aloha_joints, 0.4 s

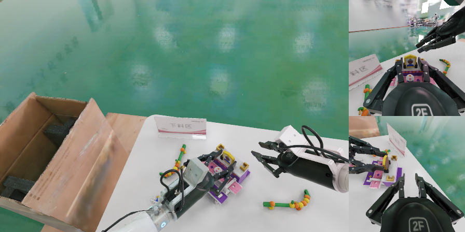R joints 69 -67 -39 39 96 49 -177, 605 -50 125, 49 63 -60, 85 -51 16, 34. L joints -34 69 44 -50 -10 33 75, 550 42 126, 84 -52 -17, -53 -85 -1, 50. Camera 226 41 719, 59 27 -76, 29 -95 -12
[-0.588, 1.202, 0.765, -0.872, -0.178, 0.570, 1.315, 0.51, 1.205, -1.177, -0.683, 0.689, 1.673, 0.857, -3.089, 0.34]

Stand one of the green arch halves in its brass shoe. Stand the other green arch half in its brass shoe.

[-0.552, 1.062, 0.785, -0.966, -0.135, 0.612, 1.321, 0.57, 1.065, -1.113, -0.632, 0.818, 1.725, 0.797, -2.872, 0.56]
